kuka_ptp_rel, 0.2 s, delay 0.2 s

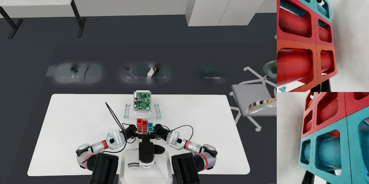R joints -32 -53 53 -107 167 -25 66, 345 -96 54, 53 53 -66, 79 -3 61, 16. L joints -35 48 -54 -103 -167 -26 -59, 343 67 49, 51 -54 -67, -76 8 -65, 0. Camera -89 17 1425, 51 2 -86, 0 -100 -2

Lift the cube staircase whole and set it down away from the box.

R: PTP_REL {A1 2.49, A2 -0.17, A3 -0.89, A4 -1.44, A5 1.11, A6 0.10, A7 -0.41}
R: GRIP(16.0)
L: PTP_REL {A1 3.32, A2 -1.42, A3 1.80, A4 -1.44, A5 -1.13, A6 -0.73, A7 1.97}
